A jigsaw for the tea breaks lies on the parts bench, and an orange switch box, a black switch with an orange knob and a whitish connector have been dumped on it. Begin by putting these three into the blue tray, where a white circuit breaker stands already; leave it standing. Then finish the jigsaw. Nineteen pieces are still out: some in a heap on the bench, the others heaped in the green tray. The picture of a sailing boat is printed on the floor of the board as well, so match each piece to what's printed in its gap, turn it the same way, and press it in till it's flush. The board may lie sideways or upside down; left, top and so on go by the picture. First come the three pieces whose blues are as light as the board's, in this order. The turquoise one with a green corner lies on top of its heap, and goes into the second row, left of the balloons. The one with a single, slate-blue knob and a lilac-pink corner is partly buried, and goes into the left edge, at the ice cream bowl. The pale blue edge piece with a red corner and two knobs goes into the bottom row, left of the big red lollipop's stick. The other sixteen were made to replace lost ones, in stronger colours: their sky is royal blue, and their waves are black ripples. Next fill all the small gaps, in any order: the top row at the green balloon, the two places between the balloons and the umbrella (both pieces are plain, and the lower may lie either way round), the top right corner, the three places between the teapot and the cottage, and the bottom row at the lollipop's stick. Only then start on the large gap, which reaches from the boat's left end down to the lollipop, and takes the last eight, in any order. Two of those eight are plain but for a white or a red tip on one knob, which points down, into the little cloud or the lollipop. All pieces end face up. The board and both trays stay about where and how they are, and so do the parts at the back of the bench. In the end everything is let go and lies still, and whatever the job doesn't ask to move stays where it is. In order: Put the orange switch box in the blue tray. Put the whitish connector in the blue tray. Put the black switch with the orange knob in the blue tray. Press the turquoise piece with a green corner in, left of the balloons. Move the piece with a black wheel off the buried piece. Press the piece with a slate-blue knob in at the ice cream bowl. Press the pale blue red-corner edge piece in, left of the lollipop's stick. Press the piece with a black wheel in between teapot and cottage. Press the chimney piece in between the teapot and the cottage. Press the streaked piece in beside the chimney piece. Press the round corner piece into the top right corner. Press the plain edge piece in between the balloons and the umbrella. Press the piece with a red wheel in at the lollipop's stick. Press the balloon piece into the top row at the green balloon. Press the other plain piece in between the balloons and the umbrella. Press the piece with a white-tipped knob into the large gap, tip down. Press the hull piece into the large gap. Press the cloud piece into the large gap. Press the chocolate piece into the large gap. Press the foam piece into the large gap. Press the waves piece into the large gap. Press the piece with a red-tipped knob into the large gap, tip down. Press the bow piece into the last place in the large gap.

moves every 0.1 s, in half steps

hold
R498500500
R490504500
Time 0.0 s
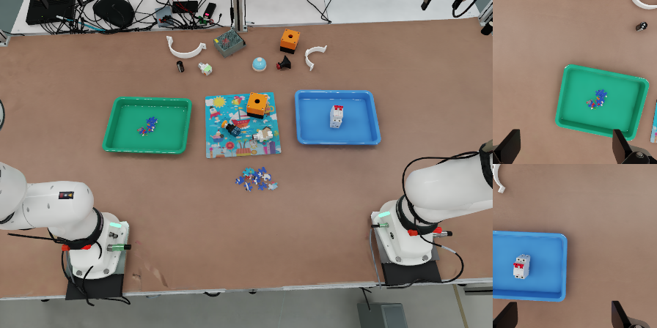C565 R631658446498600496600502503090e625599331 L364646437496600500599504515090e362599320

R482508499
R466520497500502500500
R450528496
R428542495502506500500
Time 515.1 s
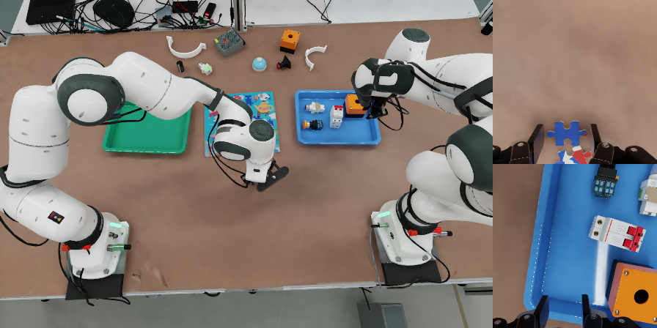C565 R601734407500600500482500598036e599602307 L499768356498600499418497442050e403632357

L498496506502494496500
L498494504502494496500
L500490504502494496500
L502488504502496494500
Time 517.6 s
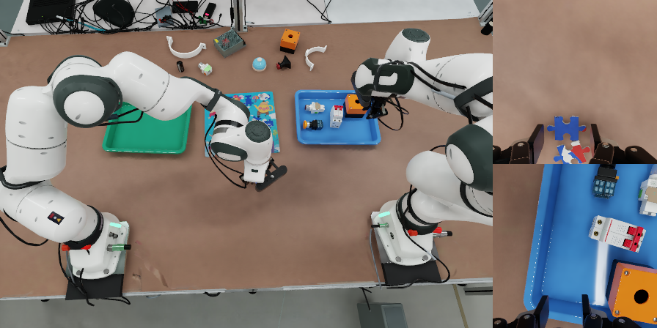C565 R601734407500600500482500598036e599602307 L498767357500600501420500440050e403630355

L506510500
L506510502
L508508504
L508508506
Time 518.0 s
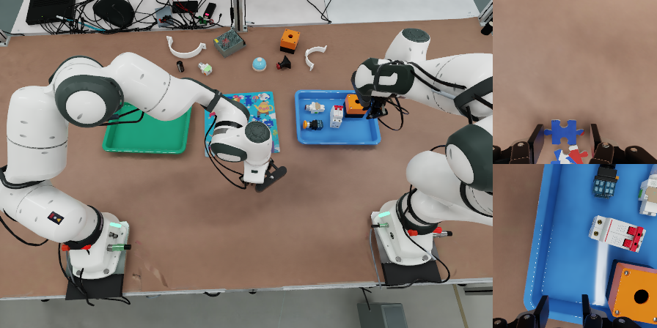C565 R601734407500600500482500598036e599602307 L498768356500600500420500440050e403631355

L508506506
L508506506
L508506506
L508506506
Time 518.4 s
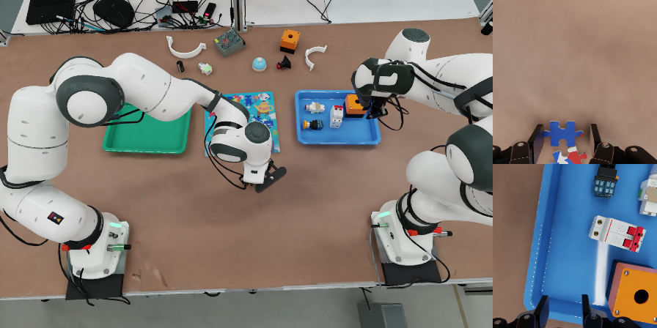C565 R601734407500600500482500598036e599602307 L498769356500600499420499440050e403631355

L508506506
L508504506
L508504506
L506504506
L506504506
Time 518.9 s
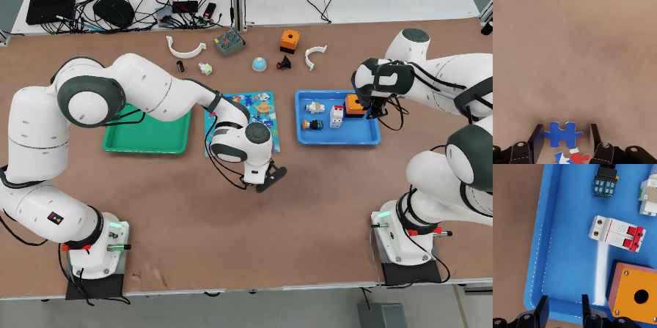C565 R601734407500600500482500598036e599602307 L499769356500600500420500440050e403631355

L502504504
L500504504
L498504502
L498504500
L498504500
L498504500
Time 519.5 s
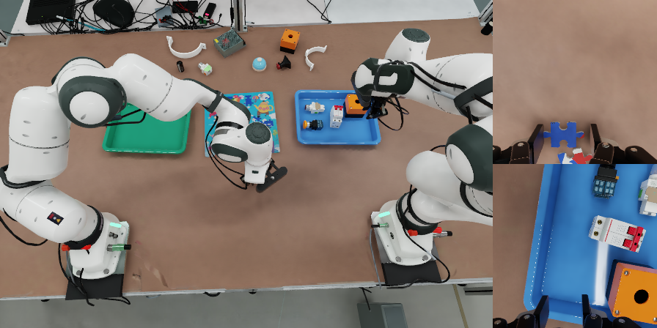C565 R601734407500600500482500598036e599602307 L499770357500600500420500440050e404632356

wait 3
L498500500
hold
L498500500498500502482
L498500500498500502482
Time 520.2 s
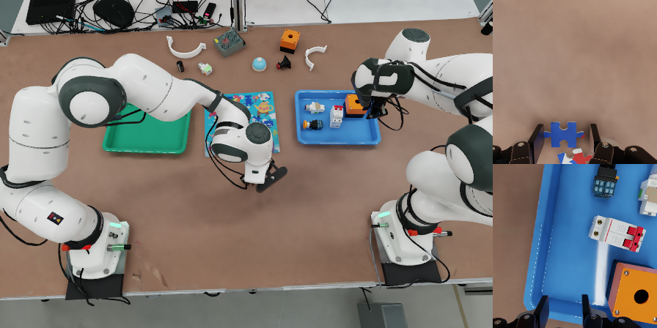C565 R601734407500600500482500598036e599602307 L499770357500600500420500440045e404632356

L498496500498500502483
L494492500498500502491
L494484498498500500491
L494478498498500500491
L494468500
L494458502
L490450508498494502490
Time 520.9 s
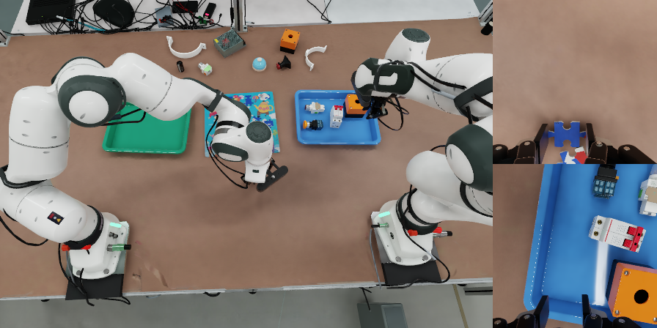C565 R601734407500600500482500598036e599602307 L500769357501600500420501440041e403632356

L483442513500490502490
L473440525500482502490
L462438534498474502490
L450440548498464504490
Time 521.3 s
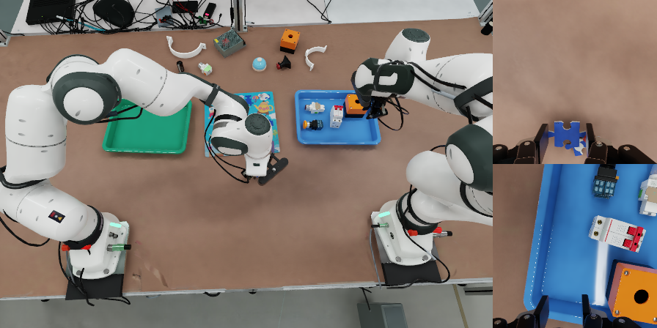C565 R601734407500600500482500598036e599602307 L499765363501600500426501433041e401630357

L441444557498458504490
L431452567498450504490
L425460573500444502490
L418468579500438504490
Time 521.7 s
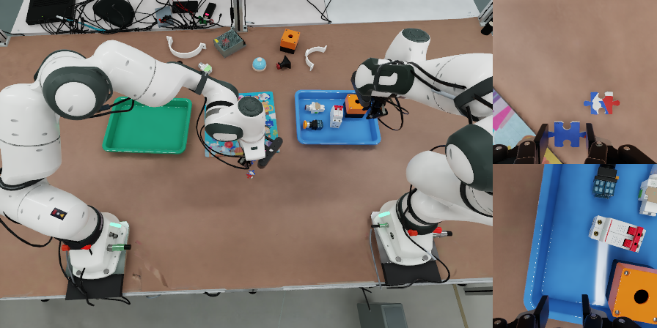C565 R601734407500600500482500598036e599602307 L493762375500600500445500417041e396628358

L418472583500436502490
L422476581498436500490
L426480579498438498490
L433484571498442498490
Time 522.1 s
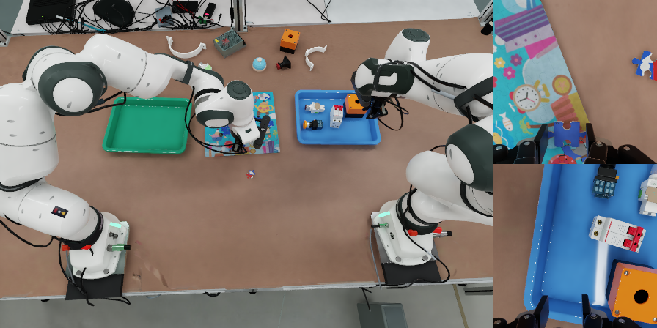C565 R601734407500600500482500598036e599602307 L484763389499600500470500405041e392627359

L441488565498444498490
L452488552498452498490
L464488544500458498490
L477486531498468498490
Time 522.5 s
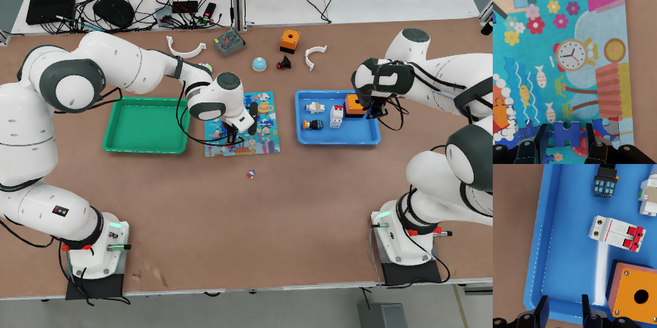C565 R601734407500600500482500598036e599602307 L475766401498600501497501400041e390627361

L485484521498474496490
L496484510498482496490
L500484502498488496490
L504482496496492496490
